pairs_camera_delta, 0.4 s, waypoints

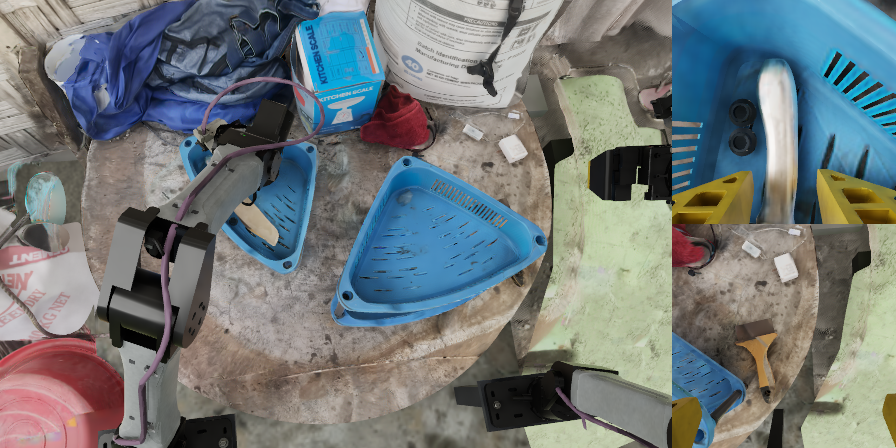R 389 -68 613, -9 -15 98, 99 -6 9, 94. L -196 -86 876, -45 -1 89, 72 -60 35, 33. Camera 832, 7 -33 -94

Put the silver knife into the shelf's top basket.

R: position x=+0 y=+0 z=+0 | L: position x=-3 y=+2 z=+4 rotation rx=-0.6 ry=-0.3 rz=+1.0 grip=-1
